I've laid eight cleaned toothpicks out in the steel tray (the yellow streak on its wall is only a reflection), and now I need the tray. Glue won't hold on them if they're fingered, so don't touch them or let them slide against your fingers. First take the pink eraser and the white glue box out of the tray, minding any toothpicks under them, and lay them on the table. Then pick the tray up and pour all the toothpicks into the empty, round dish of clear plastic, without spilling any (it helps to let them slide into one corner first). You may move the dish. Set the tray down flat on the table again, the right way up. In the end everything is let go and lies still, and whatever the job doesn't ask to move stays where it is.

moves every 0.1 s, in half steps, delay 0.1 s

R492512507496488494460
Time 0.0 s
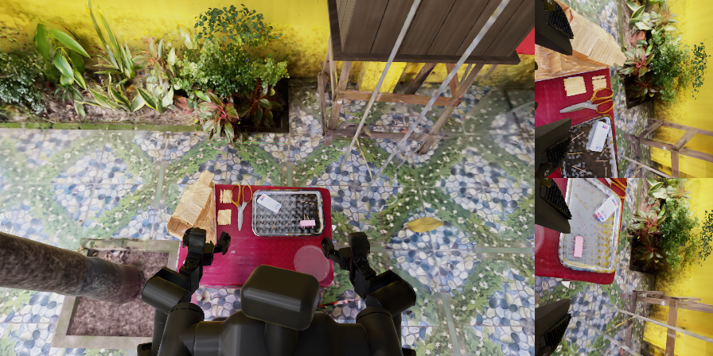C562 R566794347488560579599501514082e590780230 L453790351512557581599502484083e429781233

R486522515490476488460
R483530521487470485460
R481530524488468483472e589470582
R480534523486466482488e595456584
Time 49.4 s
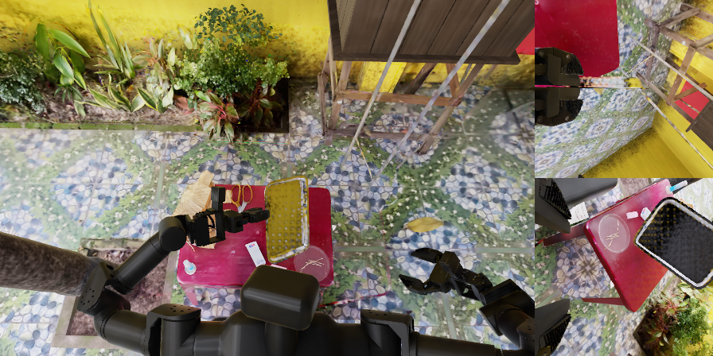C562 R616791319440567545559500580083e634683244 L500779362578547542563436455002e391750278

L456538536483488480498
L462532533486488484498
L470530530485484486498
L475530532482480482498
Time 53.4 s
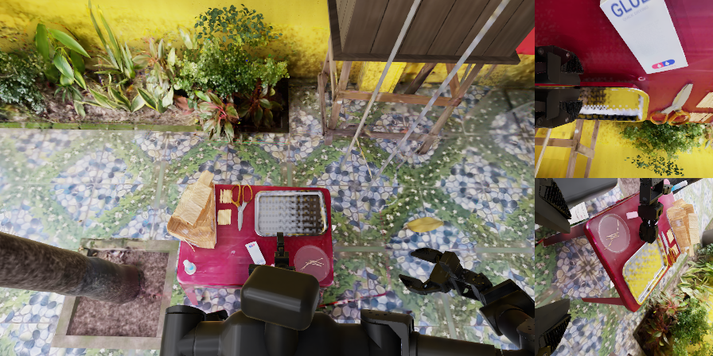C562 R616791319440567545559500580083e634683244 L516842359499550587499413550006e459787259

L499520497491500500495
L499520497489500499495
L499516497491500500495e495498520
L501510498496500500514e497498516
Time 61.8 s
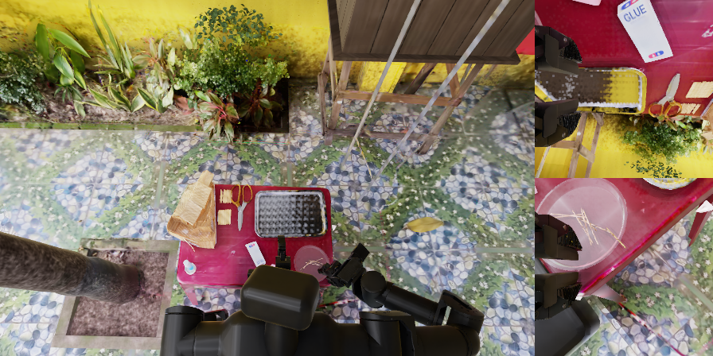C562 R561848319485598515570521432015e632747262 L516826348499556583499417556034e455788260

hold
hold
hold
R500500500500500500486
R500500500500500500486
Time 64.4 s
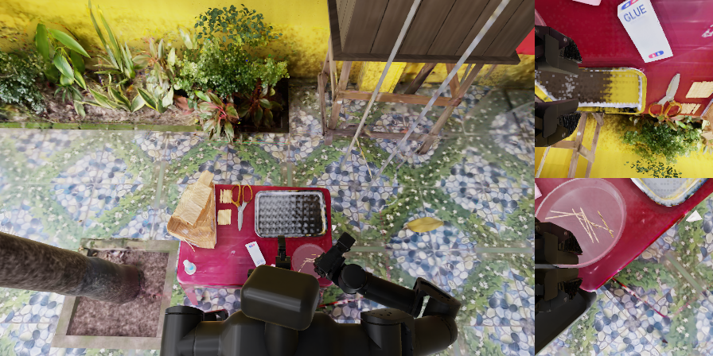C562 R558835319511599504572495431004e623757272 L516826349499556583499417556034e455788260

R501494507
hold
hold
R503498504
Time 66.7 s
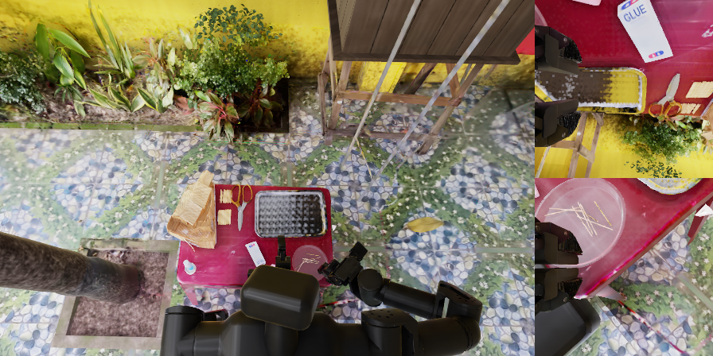C562 R560846319487598514571520432004e632744268 L516826349499556583499417556034e455788260

R506510496
R504506495498500499514
R504504495498500499512
R502504496500500500510
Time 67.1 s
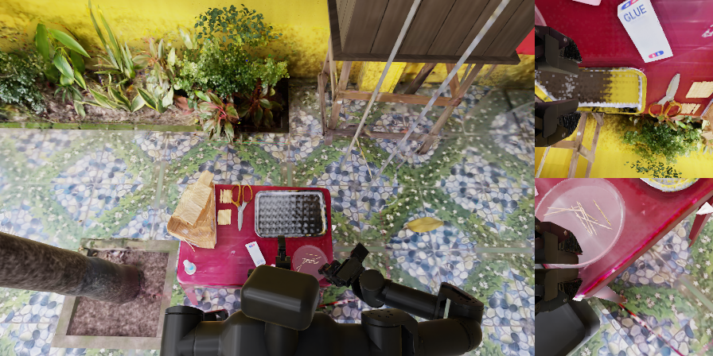C562 R560847319485598515570521432008e633743267 L516826349499556583499417556034e455788260

hold
R502502496
hold
hold
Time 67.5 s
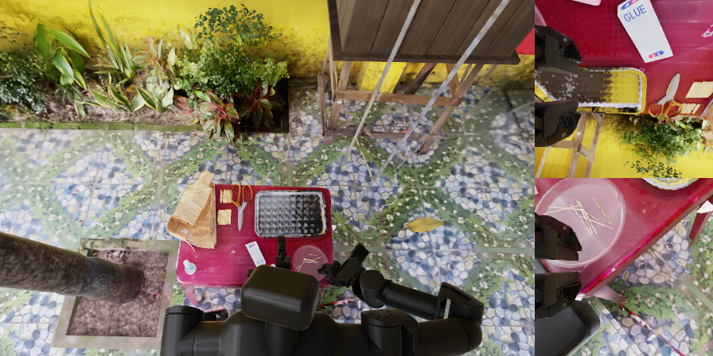C562 R561848319485598515570521432015e633743267 L516826349499556583499417556034e455788260

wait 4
R504480497
R507462495
R511446496500500500520
R513438497500500500520
R525420494502500501516
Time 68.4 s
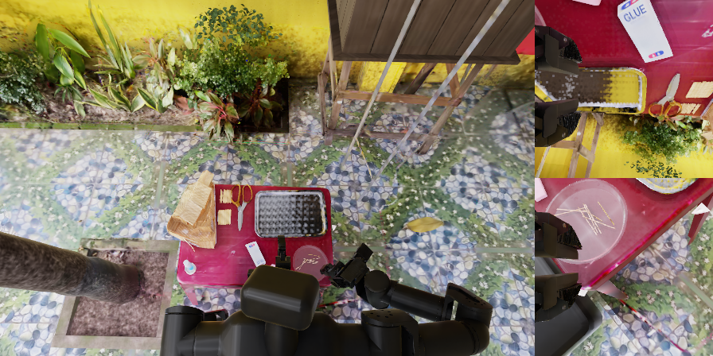C562 R563841317485598514570520432024e635737265 L516826349499556583499417556034e455788260

R533404492502500501507
R521436499
R502476505
R497498501
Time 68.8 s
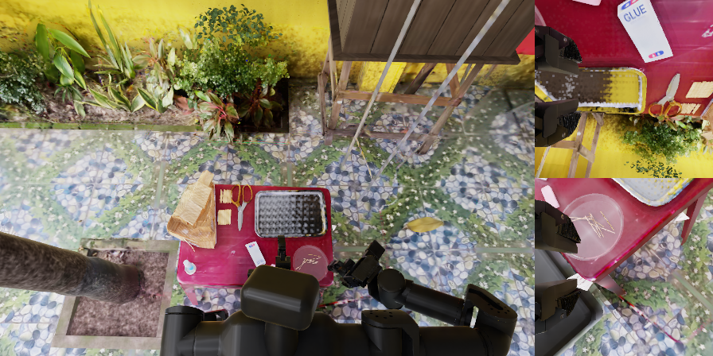C562 R568827315485598515570521432035e639725261 L516826349499556583499417556034e455788260

hold
hold
hold
hold
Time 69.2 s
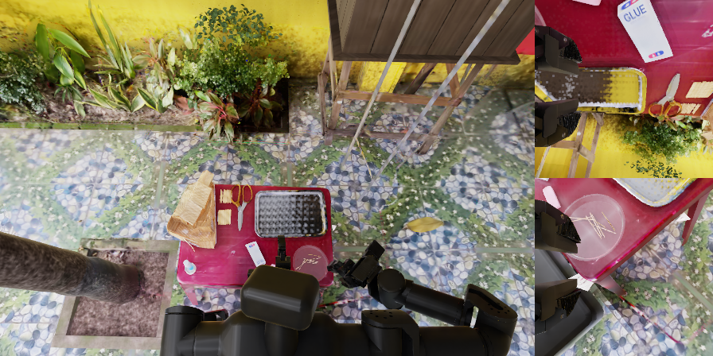C562 R568827315485598515570521432035e639725261 L516826349499556583499417556034e455788260

hold
hold
hold
hold
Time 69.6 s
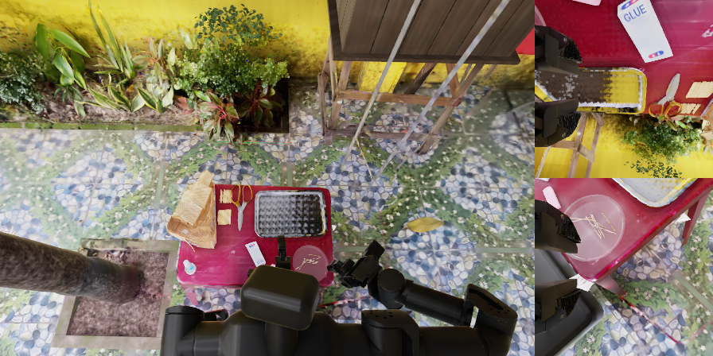C562 R568827315485598515570521432035e639725261 L516826349499556583499417556034e455788260

hold
hold
hold
hold
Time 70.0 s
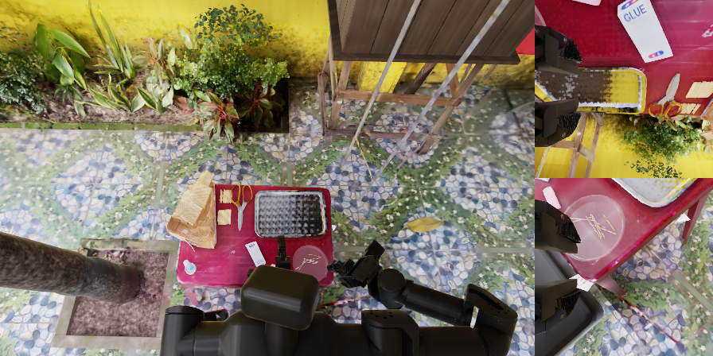C562 R568827315485598515570521432035e639725261 L516826349499556583499417556034e455788260

done
